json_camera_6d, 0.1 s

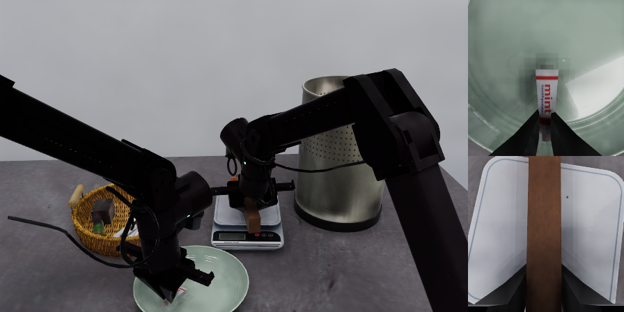R 33 113 914, -7 60 80, 99 -5 12, 24. L -109 233 706, 4 86 51, 88 22 -43, 9. Camera 545, 0 -91 -42
{"right": {"position": [0.033, 0.113, 0.914], "rotation": [-0.117, -0.800, 0.588, 0.991, -0.054, 0.124], "gripper": 0.024}, "left": {"position": [-0.109, 0.233, 0.706], "rotation": [0.478, -0.466, 0.744, 0.877, 0.219, -0.427], "gripper": 0.009}}

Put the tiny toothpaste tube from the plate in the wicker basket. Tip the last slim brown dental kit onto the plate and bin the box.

{"right": {"position": [0.033, 0.105, 0.910], "rotation": [-0.117, -0.800, 0.588, 0.991, -0.054, 0.123], "gripper": 0.019}, "left": {"position": [-0.110, 0.220, 0.698], "rotation": [0.479, -0.463, 0.746, 0.877, 0.217, -0.428], "gripper": 0.000}}
